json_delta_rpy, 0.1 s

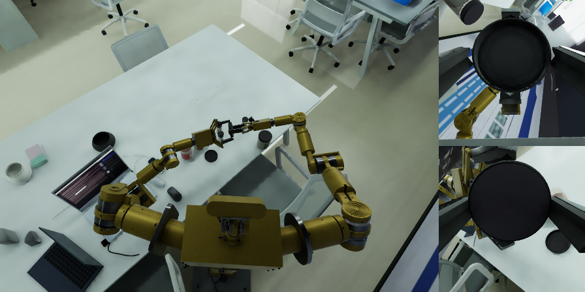R 544 14 291, -9 96 -27, 72 -12 -68, 83. L 547 2 295, 49 -85 -19, 70 25 67, 89. Camera -179 43 1423, 48 2 -88, 5 -100 1

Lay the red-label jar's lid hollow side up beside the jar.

{"right": {"grip": 0.47}, "left": {"position": {"x": 0.3, "y": -0.2, "z": 0.3}, "grip": 1.00}}
